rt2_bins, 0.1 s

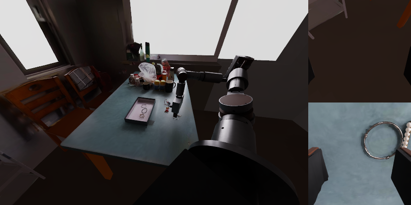R 440 -537 71, 0 0 -100, 40 -92 0, 51. L 666 462 -240, 76 1 -65, 1 -100 0, 72. Base. Head -41 35. Camera 129 -49 567, 61 -54 -58, -66 -75 0

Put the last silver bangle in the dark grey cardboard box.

0 130 129 123 129 126 128 75 128 128 128 128 128 128 0 128 128 128 128 128
